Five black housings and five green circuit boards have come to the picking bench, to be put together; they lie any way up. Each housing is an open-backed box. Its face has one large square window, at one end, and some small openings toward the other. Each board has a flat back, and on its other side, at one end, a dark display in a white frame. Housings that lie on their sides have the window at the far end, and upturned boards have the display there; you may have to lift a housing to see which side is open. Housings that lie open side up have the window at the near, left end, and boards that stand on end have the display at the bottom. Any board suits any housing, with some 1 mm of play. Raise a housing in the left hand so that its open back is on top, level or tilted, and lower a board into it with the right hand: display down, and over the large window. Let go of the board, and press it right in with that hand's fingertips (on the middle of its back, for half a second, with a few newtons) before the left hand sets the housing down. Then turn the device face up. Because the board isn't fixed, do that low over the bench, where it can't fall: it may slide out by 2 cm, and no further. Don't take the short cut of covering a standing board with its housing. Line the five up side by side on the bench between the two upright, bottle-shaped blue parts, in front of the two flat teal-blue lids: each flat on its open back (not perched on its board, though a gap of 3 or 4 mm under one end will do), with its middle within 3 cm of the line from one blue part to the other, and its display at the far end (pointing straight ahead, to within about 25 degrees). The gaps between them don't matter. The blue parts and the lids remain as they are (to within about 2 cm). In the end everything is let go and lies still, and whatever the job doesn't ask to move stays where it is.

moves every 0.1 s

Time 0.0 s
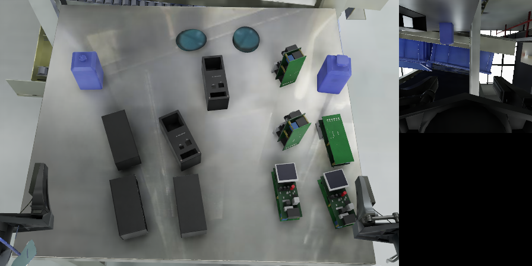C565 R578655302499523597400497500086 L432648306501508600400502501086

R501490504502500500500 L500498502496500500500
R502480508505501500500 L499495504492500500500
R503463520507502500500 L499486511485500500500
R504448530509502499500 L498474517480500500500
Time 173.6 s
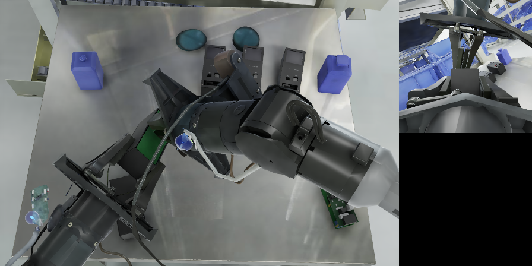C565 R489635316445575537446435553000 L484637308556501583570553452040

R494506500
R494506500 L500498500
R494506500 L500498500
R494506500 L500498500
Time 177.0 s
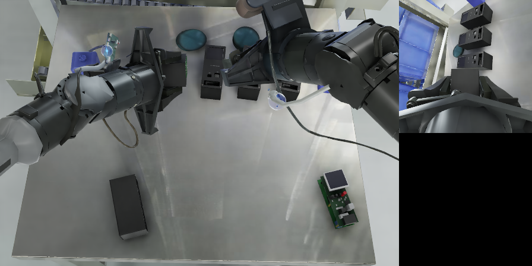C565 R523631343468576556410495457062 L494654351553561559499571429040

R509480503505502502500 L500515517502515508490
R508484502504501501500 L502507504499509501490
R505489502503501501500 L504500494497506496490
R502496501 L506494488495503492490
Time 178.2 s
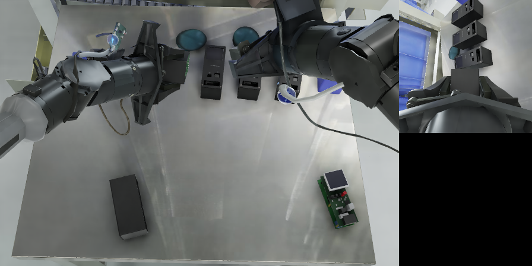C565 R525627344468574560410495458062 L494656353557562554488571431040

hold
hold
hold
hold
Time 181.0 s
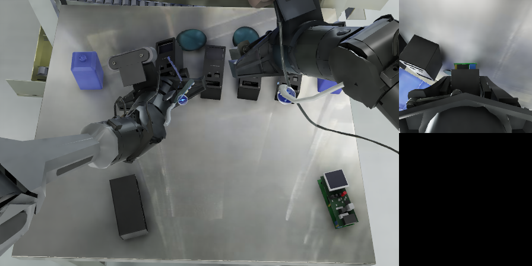C565 R525627344468574560409495458062 L490674360516559579405532495040

L498509499512511529490
L500509498511512527490
L502510497508511524490
L503509498506510520490
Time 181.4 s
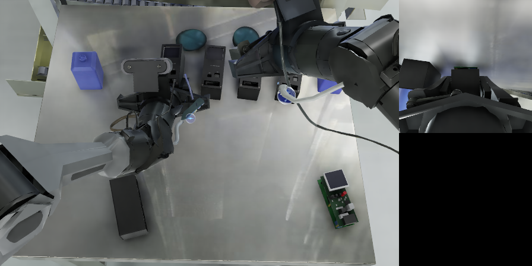C565 R525627344468574560409495458062 L490677359512556582401511507040

L504508499503508515490
L505507499500506510490
L505506500499504507490
L505506500500504505490
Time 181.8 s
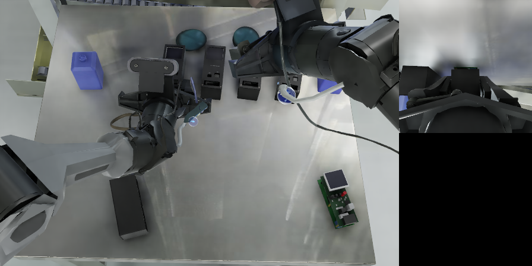C565 R525627344468574560409495458062 L491677359510557582401504510040

L504506499500504505490
L504507499501504504490
L504507499501504504490
L504507499501504504490
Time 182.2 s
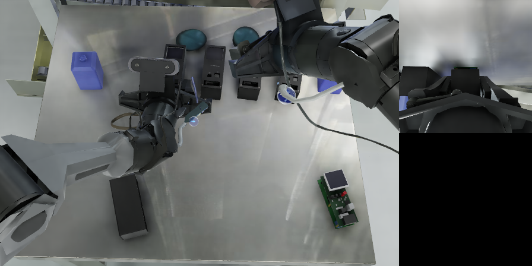C565 R525627344468574560409495458062 L491677359511556582401503511040

L503506499500503504490
L503505499500502503490
L502505498
L502505498
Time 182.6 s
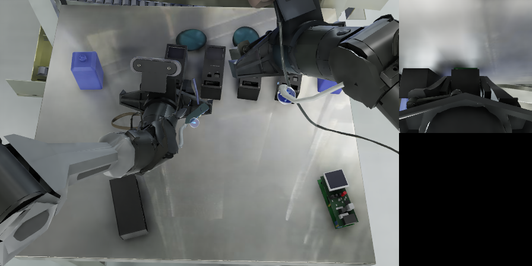C565 R525627344468574560409495458062 L491677359511556582401501512040

L502504498
L502504498
L502504499
L502504499
L500501499499500500490
L497498501500499499490
L498499501500499499521
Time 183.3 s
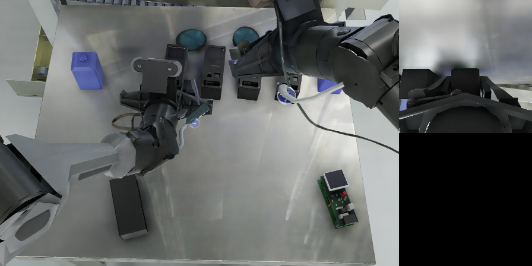C565 R525627344468574560409495458062 L491677359510556582401500512041

L498499500500499499521
L498499500500499499518
L495493503
L494491504503498500500
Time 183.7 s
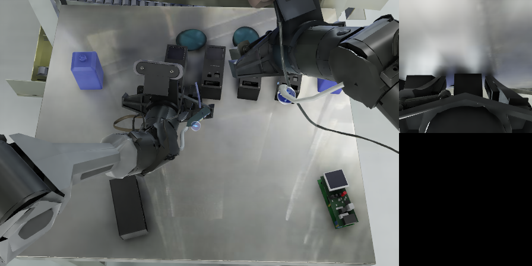C565 R525627344468574560409495458062 L492679358512558581401501514059

L494491504503498500500
L494491504503498500500
R507505495498501499500 L494489501502497499500
R514511491497502498500 L493487497501497499500
R529525480494504496500 L494480491501497499500
R541535471491506495500 L495475485500498500500
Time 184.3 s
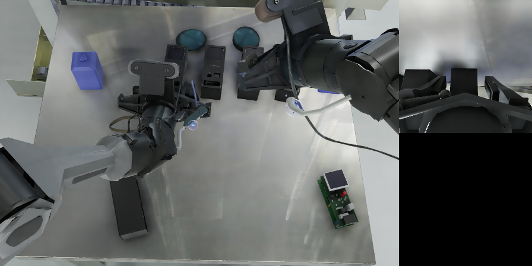C565 R530631339471577557409496460062 L490676356510558581401502511059

R549544463489507494500 L501465480500500499500
R552548458488508493500 L504457479499502498500
R550550454488508493500 L511453481499503488500
R549550452488507494500 L518453483498503479500
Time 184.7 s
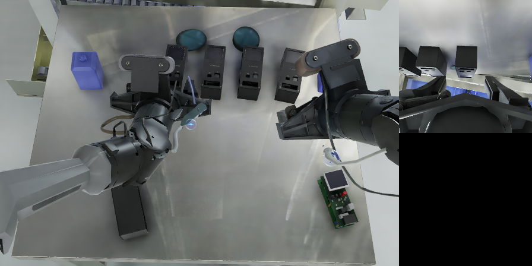C565 R546645325480584551406498467062 L490662351513557581401508510059

R546550451488508494500 L524456483495502464500
R544551450489508495500 L528460482491501454500
R535545455490506496500 L526464478485499448500
R530540461491506497500 L522466475481498446500
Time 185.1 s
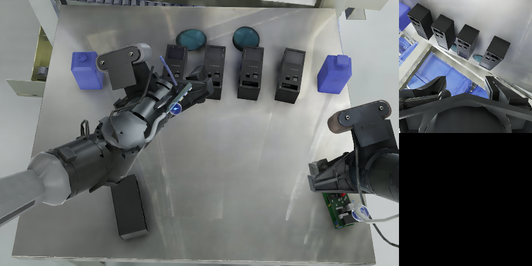C565 R559658309487588545403499475062 L496648345537551578416555503059

R519527476493504497500 L519468468475499448500
R510517487494502498500 L517470462470499448500
R504511494495501498500 L514476461471501456500
R503509496495501498500 L511484466473501466500
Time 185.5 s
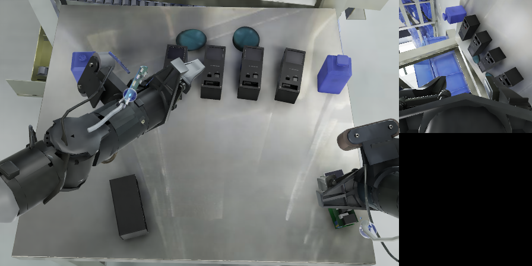C565 R562661305488589545403499477062 L498638336557545568456587479059

R502510496495500498500 L509486461468501466500
R502510496494500498500 L504488450461500466500
R502509496495500498500 L499489441454499465500
R502507497496500499500 L491494437450496469500
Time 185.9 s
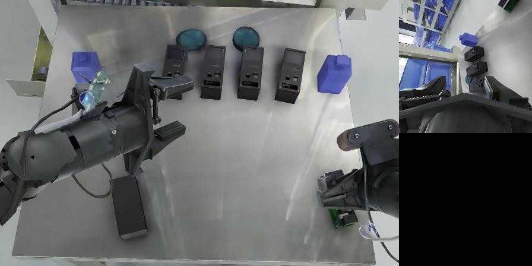C565 R562662305489589544403499477062 L497633321572545553489583446059

R501506497496500499500 L486500437447494473500
R501504497 L484504446453491479500
R500502498 L485506455459490483500
L493506474473493489500
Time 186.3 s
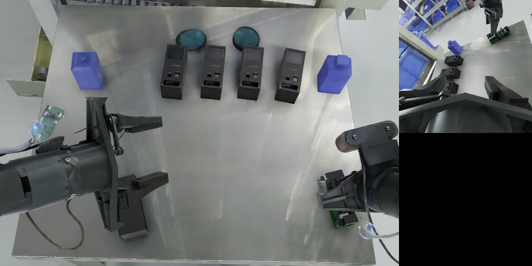C565 R562663304490590541403500477062 L489632305576549542511554416059

L500505486482497493500
L505504495489500496500
L507504498491501497500
L508503498492501497500
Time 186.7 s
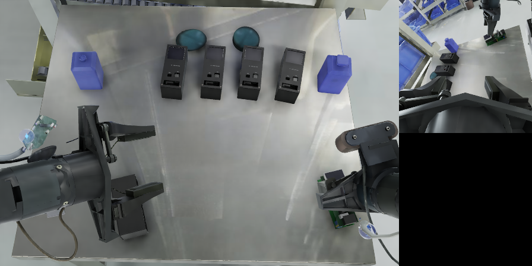C565 R562663304490591541403499477062 L488632303576551541514549414059

L508502499492501496500
L507502500493500496500
L506500500495500497500
L504500501497500498500
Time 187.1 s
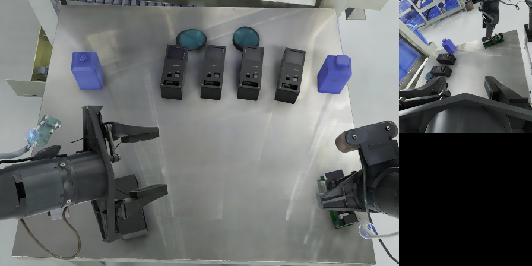C565 R562663304490590541403499477062 L489633303577551538515544411059

hold
hold
hold
hold
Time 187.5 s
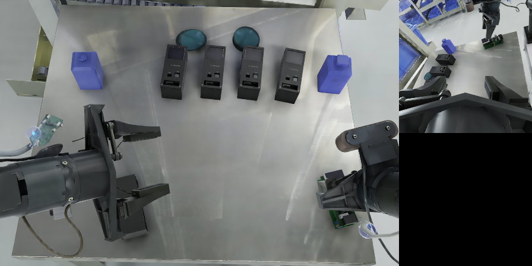C565 R562663305489590541403499477062 L490633303578551537515542411059

hold
R499502504503500501500
R498504507505500502500 L500500499
R497512511508500503500 L500499500
R497518512510500503500 L499499500
R498523510508500502500
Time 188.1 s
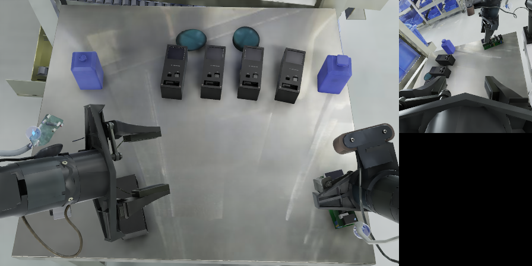C565 R562667307487587547403499476062 L490633302578551537515542410059

R499523509505500502500
R499522507500500500500
R500520506496500498500
R499517505494500498500
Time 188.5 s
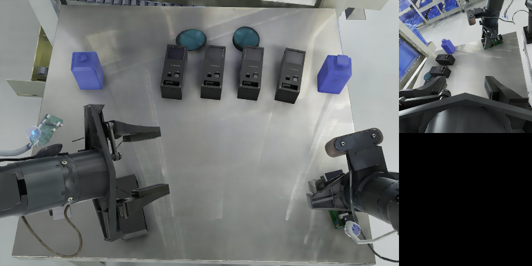C565 R562675308489589544403499477062 L490633302578551537515542410059

R499514504494501498500
R498506505
R498501504
R498498503502500501460
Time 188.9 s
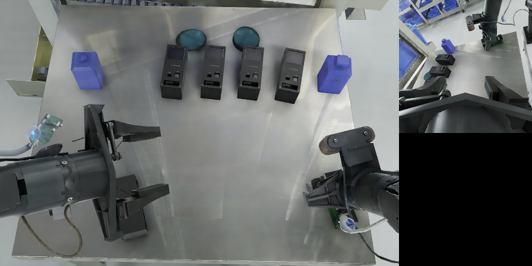C565 R562678309491591539403500478055 L490633303578551537515542410059

R499498503502500501460
R499498503502499500460
R499498502502499500467
R499498502502500500467
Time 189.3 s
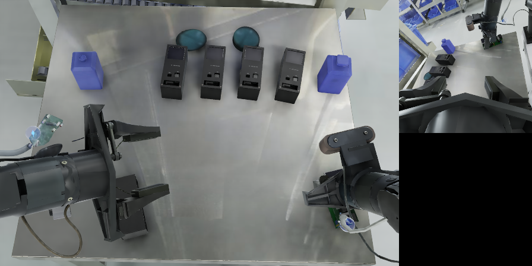C565 R562678309490591540403500478034 L490633303578551537515542410059

R499498502502500500467
hold
hold
R500494496499500500490
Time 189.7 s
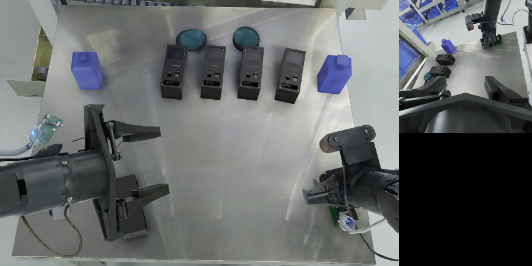C565 R562677310491591541402500478034 L490633303578551537515542410059

R501488493497500500490
R497475490495502503490
R492464489494503506490
R474468487490508516490
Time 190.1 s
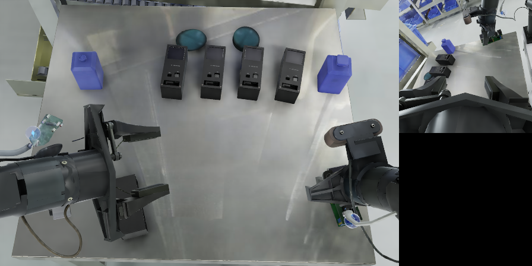C565 R560670308488592538402495481034 L490633303578551537515542410059

R459476484485512524490
R444486482478517532490
R435491482473521536490
R431491483468523538490
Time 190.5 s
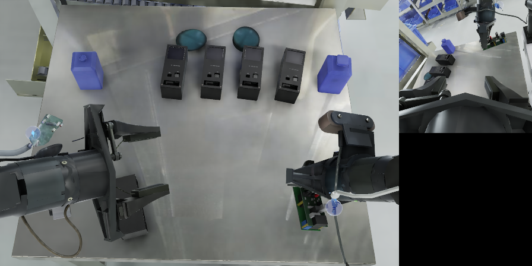C565 R544665305465590524407463504034 L490633303578551537515542410059

R430487485466523538490
R431479488465523538490
R431473491464523537490
R434469497463522537490
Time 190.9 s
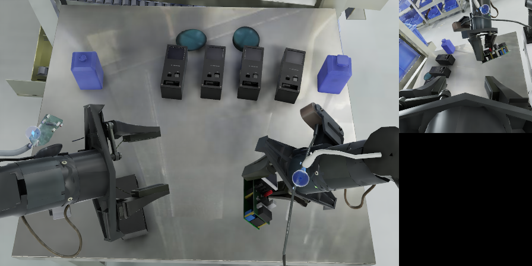C565 R524661304438578511433440543034 L490633303578551537515542410059

R437466502463522536490
R443465509464522535490
R447464514465522534490
R457470515470518529490
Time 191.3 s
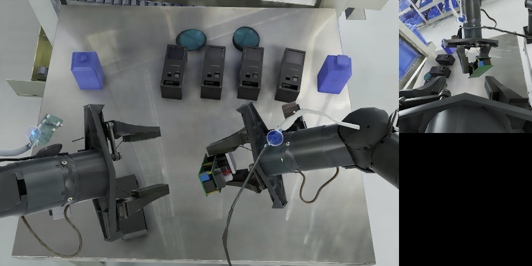C565 R509656311420559509469445578034 L490633302578551537515542410059

R466476514475514523490
R477479506484507517490
R484479498491502513490
R488478492495498511490
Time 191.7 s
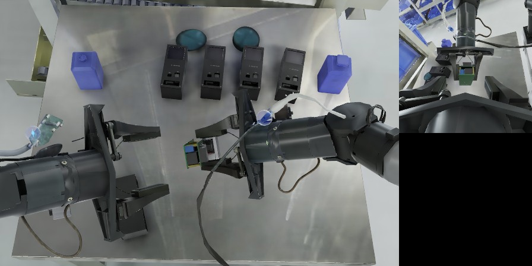C565 R504657316417554513484455588034 L490633302578551537515542410059

R489477490497497511490
R489477489497497511490
R489477489497496511490
R491480488498495509490
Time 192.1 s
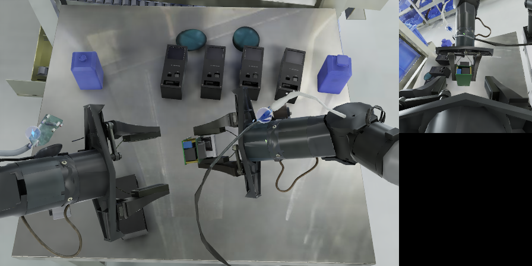C565 R503655316415551513487457589034 L490633302578551537515542410059

R493483489499495507490
R495487491500496505490
R497491494500497503490
R498495496
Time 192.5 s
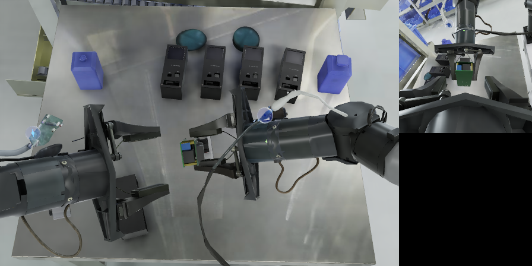C565 R502652314412547509486457589034 L490633302578551537515542410059

R499498498
hold
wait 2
L504501502500500499500
L509501505500501497500
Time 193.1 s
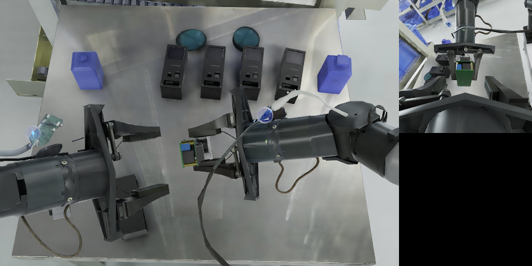C565 R501651314412546509486456589034 L490633303578550537515543411059

L514506511499500496500
L520511514498500495500
L522516514498500497500
L522520513
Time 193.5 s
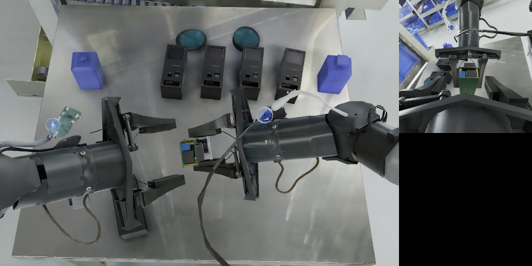C565 R501651314412546509486456589034 L496635307580547536516542411059

L519519509498500501500
L517518506
L511513501
L506508498
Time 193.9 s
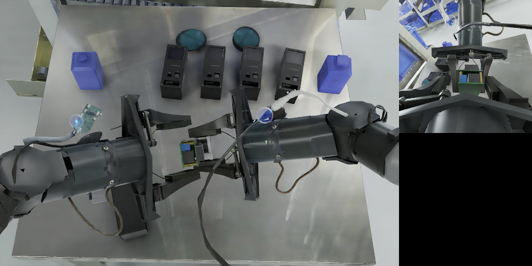C565 R501651314412546509486457589034 L500639310580547537517542411059

L503505496498502500460
L502505496498502501460
L502505496498502501460
R500501498 L501503499498500500466
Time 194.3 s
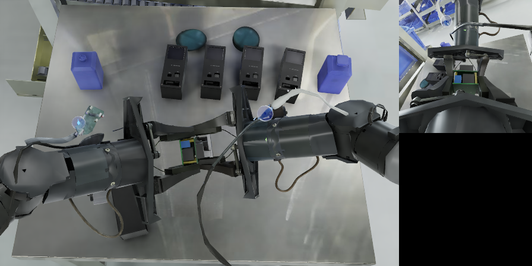C565 R501651314412546510487457589034 L501639309580548536515542410034

R500501498 L501503499499500500466
R500501498 L501503499499500500466
R500501498 L501503499
R500501498 L501503499
R500501498501499500525 L500502499
R500500498501499500525
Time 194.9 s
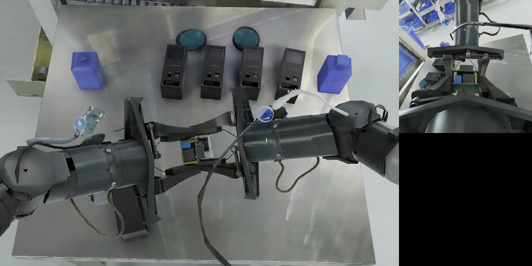C565 R501651314412546509486456589046 L501640309580548536515541410034

R499500499501500500521
R501501502 L500498499
R502502503 L501496499
R502502504 L501497499
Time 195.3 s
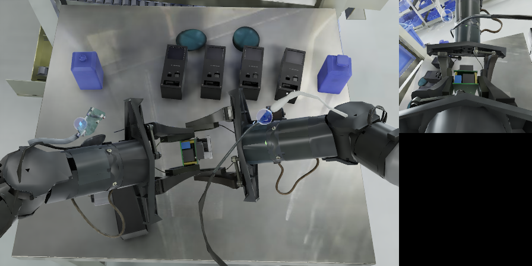C565 R501651313411546508485455588058 L501641309580549536516540410034

R501502504 L500497499
R506499501499501500500 L500497499
R511496498498499500500 L500497499
R524490499498500500500 L500497500
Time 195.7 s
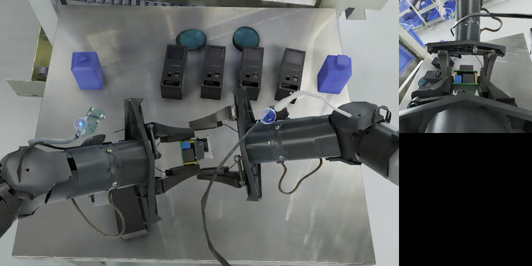C565 R503650313412546509486456589058 L501641309580549536516540410034

R534485499 L500498500
R543486511499506500500 L502501497504505505490
R547489521499511500500 L503504494508510511490
R552495534499518500500 L507509491514518520490
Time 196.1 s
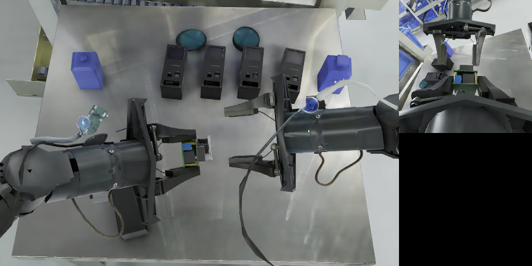C565 R517645318413546516493455589058 L501641308579552534508547412034

R555498542498522500500 L510515489518524526490
R559500542498524500500 L510521494521527532490
R562501540499524500500 L508524500524527535490
R565500535499524500500 L506524511526525536490
